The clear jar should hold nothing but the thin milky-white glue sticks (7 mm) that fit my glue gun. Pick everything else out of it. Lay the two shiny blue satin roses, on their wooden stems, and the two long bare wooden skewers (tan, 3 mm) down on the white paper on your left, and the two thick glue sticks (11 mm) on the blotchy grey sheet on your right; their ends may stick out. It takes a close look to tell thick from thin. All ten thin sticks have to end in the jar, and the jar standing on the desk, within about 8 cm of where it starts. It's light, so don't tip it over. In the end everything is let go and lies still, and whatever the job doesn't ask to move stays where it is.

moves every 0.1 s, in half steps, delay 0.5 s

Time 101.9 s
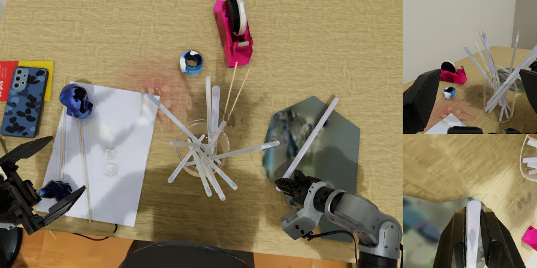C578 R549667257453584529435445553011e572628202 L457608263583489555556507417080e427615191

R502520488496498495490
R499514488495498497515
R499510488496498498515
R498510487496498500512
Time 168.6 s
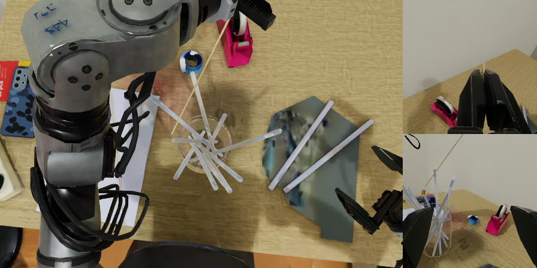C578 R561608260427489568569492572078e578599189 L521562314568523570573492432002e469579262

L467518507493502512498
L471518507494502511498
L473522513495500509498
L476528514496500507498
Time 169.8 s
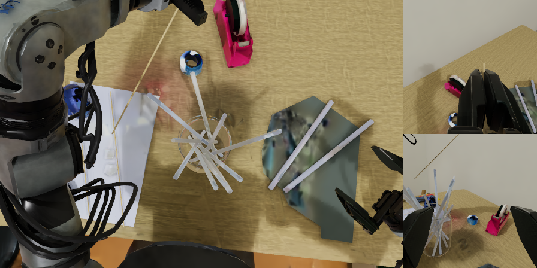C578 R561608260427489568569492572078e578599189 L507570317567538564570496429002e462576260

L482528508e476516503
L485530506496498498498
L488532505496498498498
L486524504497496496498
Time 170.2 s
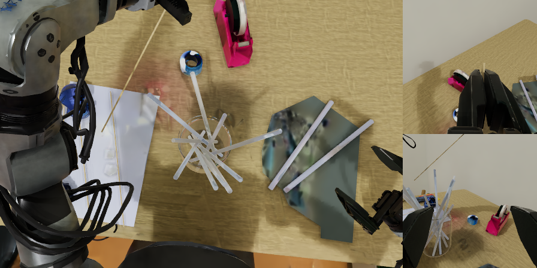C578 R561608260427489568569492572078e578599189 L503575320566541563570496429002e459578261

L487520502497498496498
L487522502496498498498
L486524501496496498498
L486526501496494498498
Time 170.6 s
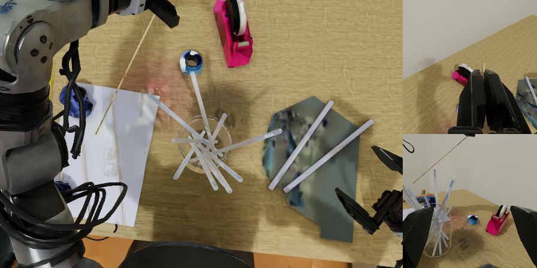C578 R561608260427489568569492572078e578599189 L499580321563543564573496431002e456581262

L484526500495494497498
L484524500495494497498
L484524500495494497498
L484524500495494497498
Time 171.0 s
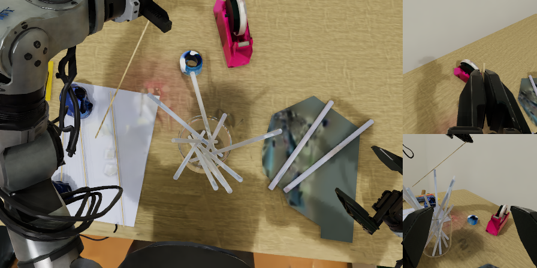C578 R561608260427489568569492572078e578599189 L496585322561544565575494434002e453584262

L484524500495494497498e481512494
L484524500496494498499e479510493
L486526501496494500498
L491530500494496499498
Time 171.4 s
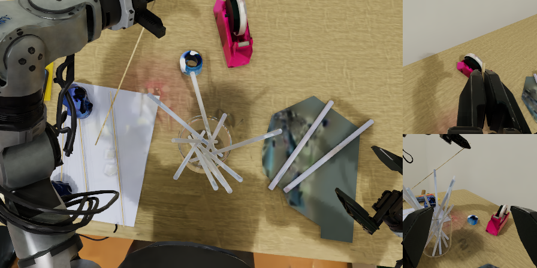C578 R561608260427489568569492572078e578599189 L493590323558546567578492438002e450588263

L487528502494494499498
L485528503494494499498
L486524501494494499498
L484524500494492499498
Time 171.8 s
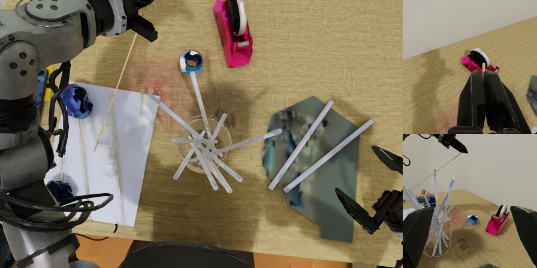C578 R561608260427489568569492572078e578599189 L489595324555548568581490442002e447591262

L484524500494492499498
L486524501494494499498
L484524500492494498498
L485526499491494500498
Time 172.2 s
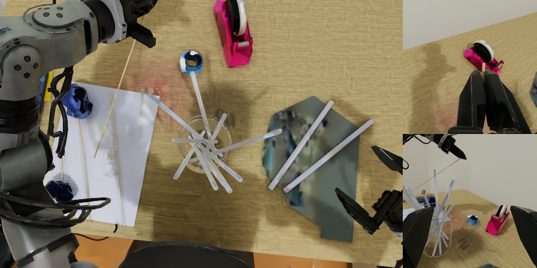C578 R561608260427489568569492572078e578599189 L487601324552552568583489445002e446593262

L483528498491494500498
L483530498491494500498
L483530498491494500498
L486528497492494498498
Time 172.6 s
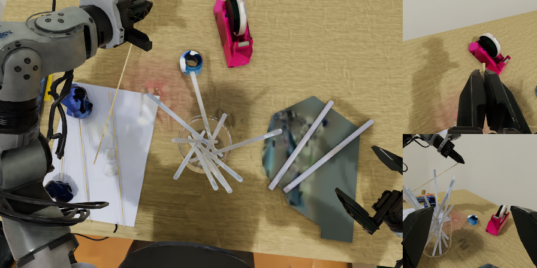C578 R561608260427489568569492572078e578599189 L484605324548555568585488449002e445596262

L486528497492494498498
L485526499492494498498
L486524497492496498498
L486526497490494497498
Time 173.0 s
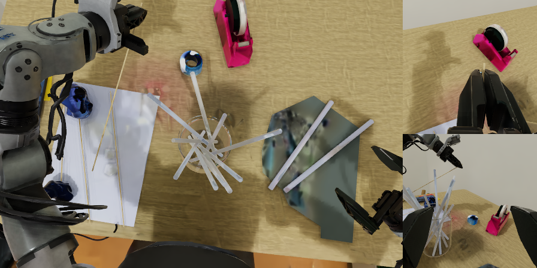C578 R561608260427489568569492572078e578599189 L481611324545560567587487453002e444598261

L484530496489494499498
L484530496489494499498
L485530494489496499498
L482532495489496499498
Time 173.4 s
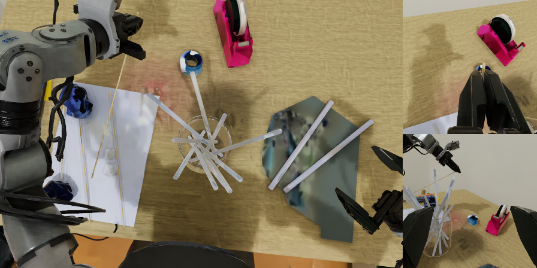C578 R561608260427489568569492572078e578599189 L479616324542563565589485457002e443600261

L482532495489494499498
L484532496489494499498
L482530495489494499498
L485530494489494499498
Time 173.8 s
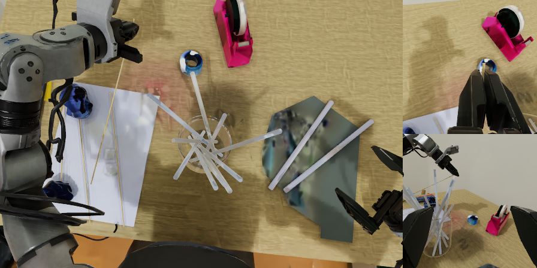C578 R561608260427489568569492572078e578599189 L476621323540567563590484461002e442601261

L483532493489496499498
L483534493489494499498
L483534493489494499498
L482534495490494501498
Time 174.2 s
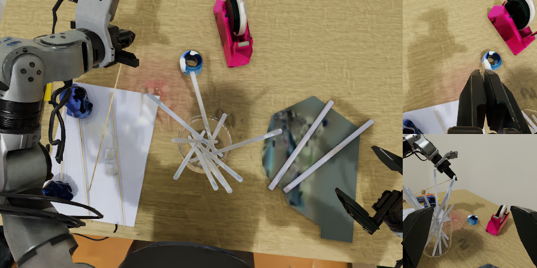C578 R561608260427489568569492572078e578599189 L474626323537571560592482464002e442603260

L484530496491494500498
L484530496491494500498
L482532495491494500498
L484534496490494501498
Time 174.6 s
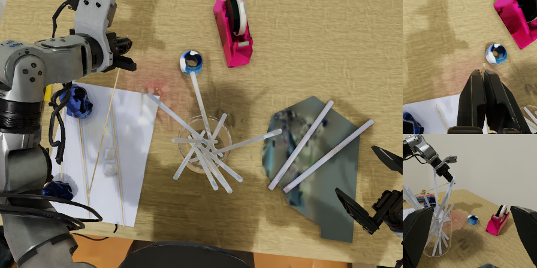C578 R561608260427489568569492572078e578599189 L471632321536575556593480468002e441604260

L482534495490492501498
L482534495490492501498
L483534493488492501498
L485534494488492501498
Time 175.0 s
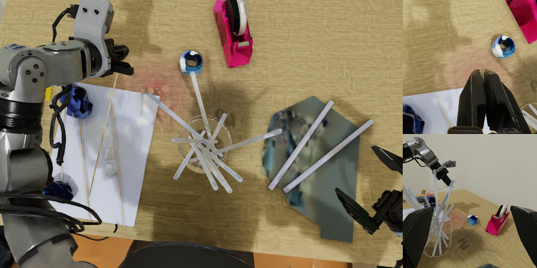C578 R561608260427489568569492572078e578599189 L469637320534578553594479472002e441605260

L483536493487492502498
L483532493490492501498
L486532492492492502498
L489534492493490501498
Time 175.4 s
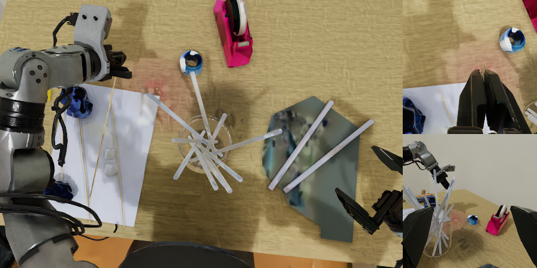C578 R561608260427489568569492572078e578599189 L467642319531581549595478476002e441607260

L493534492493490501498
L498530492495490497498
L497530494495490497498
L497530494495488497498
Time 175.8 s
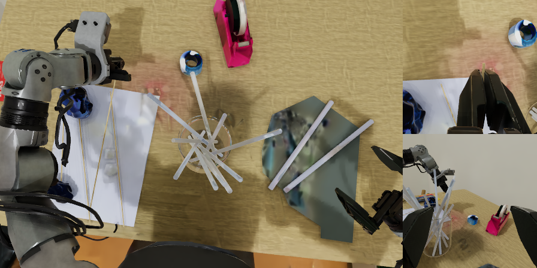C578 R561608260427489568569492572078e578599189 L465648318528585545596478481002e442608260

L500528496495490497498
L497520496496492498498
L497520494498494499498
L498526492498494499498
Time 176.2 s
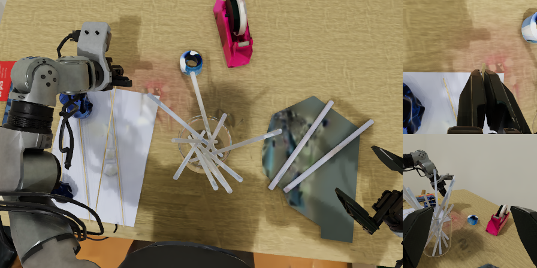C578 R561608260427489568569492572078e578599189 L463654316524587543597480487002e442611259

L500528491498494499498
L501524494e503530490
L500522491500494500498e503530490
L494520494
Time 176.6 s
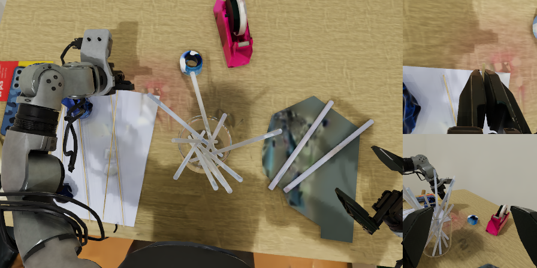C578 R561608260427489568569492572078e578599189 L463659315522589541598480492002e442614259

L490516497503494504498
L495516497
L496516495500496500498
L495510497
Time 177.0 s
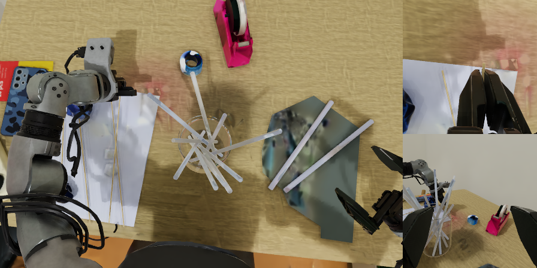C578 R561608260427489568569492572078e578599189 L463664313521589540598479495002e442617257

L495512497501498503498
L495514497
L496514498
L495514497
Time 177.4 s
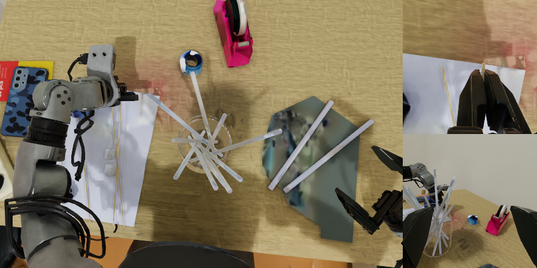C578 R561608260427489568569492572078e578599189 L462668312518590540598481498002e442621256

L496514495499498502498
L496512495
L495512497
L493514496501498503498
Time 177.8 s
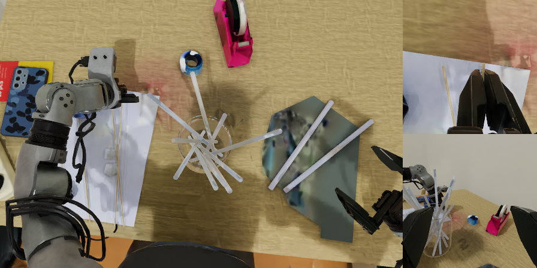C578 R561608260427489568569492572078e578599189 L462669312517590541598482498002e442622255

L495514497
L496514495
L495512497
L496512495501498503498
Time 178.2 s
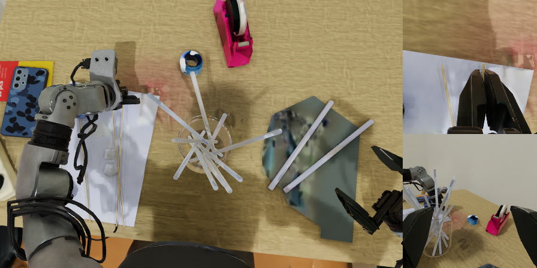C578 R561608260427489568569492572078e578599189 L462671311517590540598482499002e442622255

L496512495
L497510496
L496504498500500500515
L496502500499500502515
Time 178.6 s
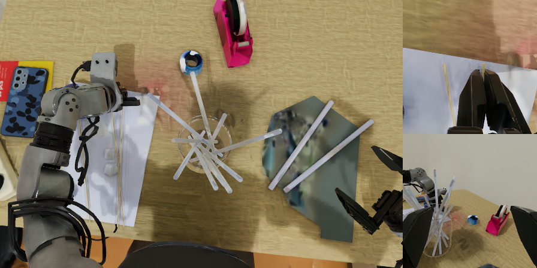C578 R561608260427489568569492572078e578599189 L462673311516590541599483499002e442623254

L494504499499500502511
L495504497
L496504498
L496504498
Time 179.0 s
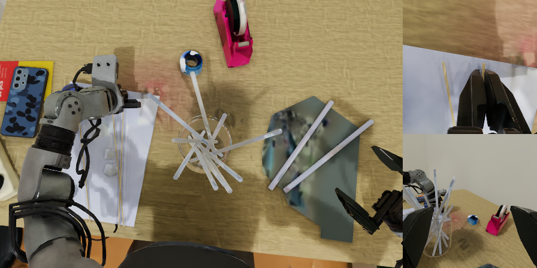C578 R561608260427489568569492572078e578599189 L462675310515590541599484500003e442624254

L496502498
L496502498
L496502498
L496502498
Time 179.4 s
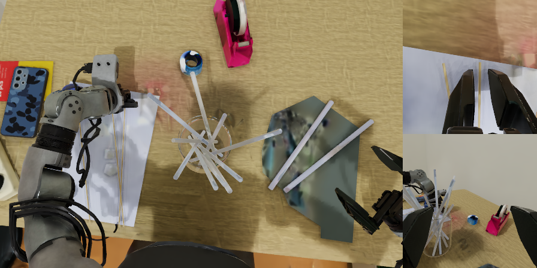C578 R561608260427489568569492572078e578599189 L462675311515590541599484500015e442624254

L496502498
L497502496
hold
L498490495
L496480491
L499468488
L507460492
L510456494503500495500
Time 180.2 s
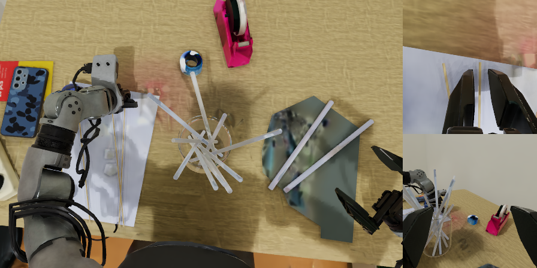C578 R561608260427489568569492572078e578599189 L462675311515590541599484500015e442624254

L510466499503500495500
L510464499503502495531
L507462499503502495531e507508499
L507456499505502496520e509510500
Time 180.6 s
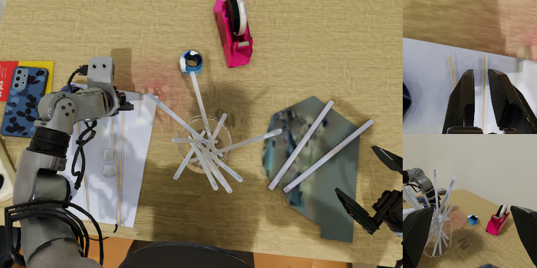C578 R561608260427489568569492572078e578599189 L459673308512591540599487500015e440624253

L507456499505500496500
L497454501
L510466499503502495500
L509466500503502495536
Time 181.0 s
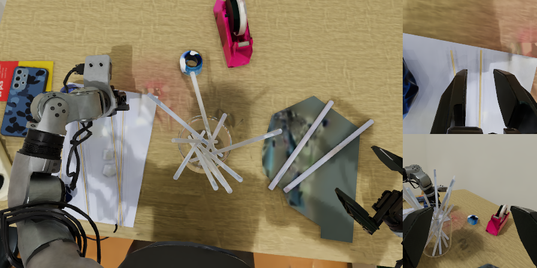C578 R561608260427489568569492572078e578599189 L459668307512591539599487501034e439624252

L509460505503502495536
L509454505504502493523
L509456505504502493506
L507470504504502493500
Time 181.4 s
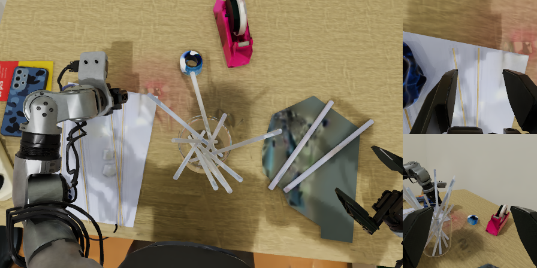C578 R561608260427489568569492572078e578599189 L459663306512591540599487501045e440625252

L502480505e527506512
L498488504
L509490505
L504490505
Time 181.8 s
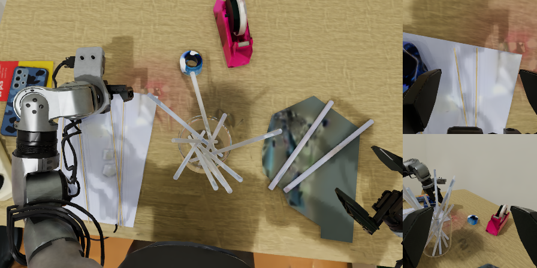C578 R561608260427489568569492572078e578599189 L459657306512591540599487500080e441624253

L509490505
L507492504
L505494503
hold
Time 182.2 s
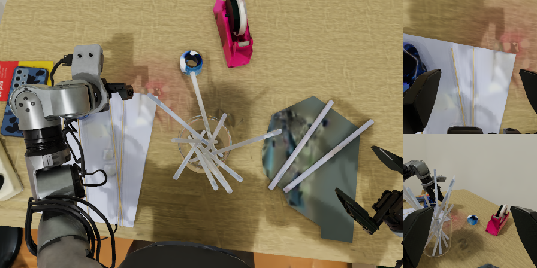C578 R561608260427489568569492572078e578599189 L459655306513590540599485500080e446626255

hold
hold
hold
hold
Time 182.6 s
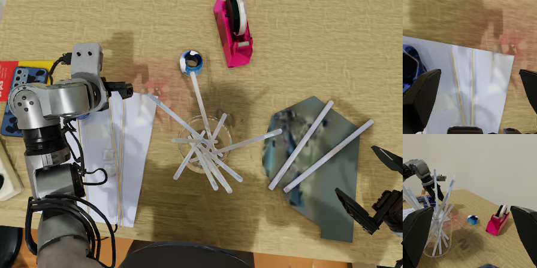C578 R561608260427489568569492572078e578599189 L459654306514590541599485500080e446626255

hold
hold
hold
hold
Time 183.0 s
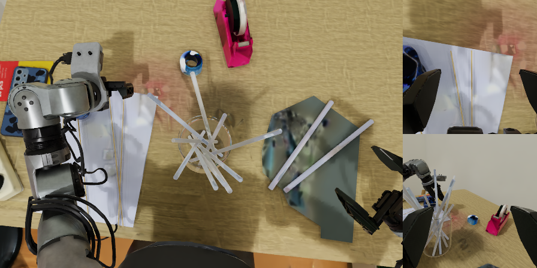C578 R561608260427489568569492572078e578599189 L459654306515590541599484499080e446626255

hold
hold
hold
hold
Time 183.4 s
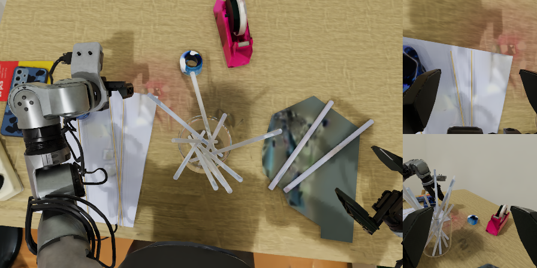C578 R561608260427489568569492572078e578599189 L459654306515590541599484499080e446626255

hold
hold
hold
hold
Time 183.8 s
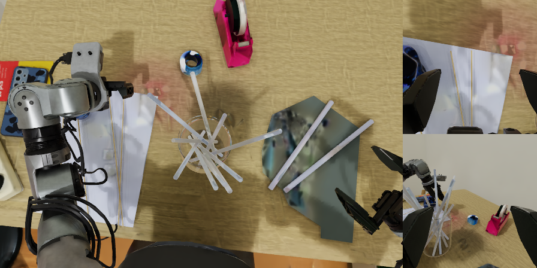C578 R561608260427489568569492572078e578599189 L459654306515590542599484499080e446626255

done
